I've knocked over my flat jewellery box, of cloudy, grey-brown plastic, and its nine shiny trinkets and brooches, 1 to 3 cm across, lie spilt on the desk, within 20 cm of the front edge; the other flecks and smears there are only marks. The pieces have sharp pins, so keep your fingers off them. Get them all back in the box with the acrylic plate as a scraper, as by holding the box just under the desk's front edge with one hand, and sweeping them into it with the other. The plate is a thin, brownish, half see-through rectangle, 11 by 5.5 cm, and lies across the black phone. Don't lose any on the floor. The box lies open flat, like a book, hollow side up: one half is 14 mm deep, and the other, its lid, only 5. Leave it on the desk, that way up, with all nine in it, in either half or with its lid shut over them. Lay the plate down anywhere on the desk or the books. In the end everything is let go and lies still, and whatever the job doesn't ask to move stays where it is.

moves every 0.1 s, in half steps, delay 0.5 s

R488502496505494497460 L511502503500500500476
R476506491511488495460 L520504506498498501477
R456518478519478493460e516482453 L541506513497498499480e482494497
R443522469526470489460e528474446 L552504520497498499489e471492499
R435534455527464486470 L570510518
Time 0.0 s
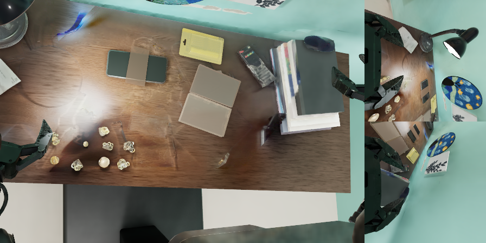C572 R650658319467558574591497542095e619617202 L458692281519561577597499477095e474603165

R432534457528462485480 L584510521497498499500
R429532461531462486490e538486498 L589510527496496500500
R430528466531462486500e549486515 L592508531497496499500e492514517
R415536453528460485500 L590506532497496499500e479516522
R399534454531460486500 L594510527494500499500
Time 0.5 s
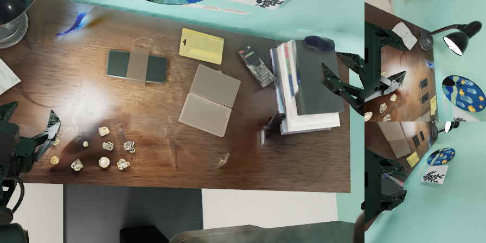C572 R640659316456546577580481557046e622615196 L465694283516562577598500479072e473603166

R390534455534462486500 L597508532496498498500
R392530458534462486500 L591508533497498499500e512528535
R391528459535462488500e500514566 L590508532497498499500e505528539
R391526464535462488500e491514569 L590510529496498500500
R393524460534462486500 L589510527
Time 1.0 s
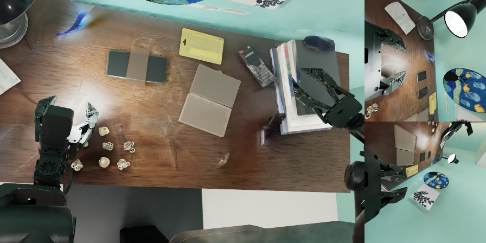C572 R618665306435531569551451571031e628613198 L486698289512566574599500484072e475606169

R393518467538464489500 L585508528497498499500e518526545
R390522455538460486500 L566508523496496500500e501524544
R386524448537456484500 L559504523
R409518459530466488500e524490493 L540502515
R437508470519476493500e534486494 L529504508498500501500
